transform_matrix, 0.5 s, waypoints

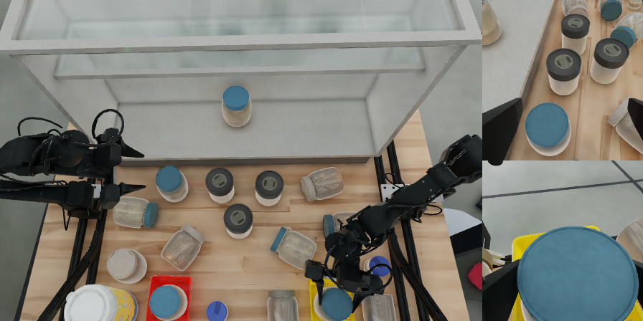R -264 -235 109, -85 18 -50, 21 98 0, 75. L 28 250 266, 13 -78 -61, -99 -17 0, 79. Camera -300 -21 1051, 41 3 -91, 1 -100 -2
right matrix: -0.483 0.213 -0.849 -0.264 0.110 0.977 0.183 -0.235 0.868 -0.005 -0.496 0.109; gripper: 0.075
left matrix: 0.101 -0.986 0.134 0.028 -0.602 -0.168 -0.780 0.250 0.792 -0.001 -0.611 0.266; gripper: 0.079

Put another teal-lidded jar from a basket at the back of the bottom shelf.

right matrix: -0.478 0.212 -0.852 -0.264 0.101 0.977 0.186 -0.235 0.872 0.003 -0.489 0.170; gripper: 0.035
left gripper: 0.080
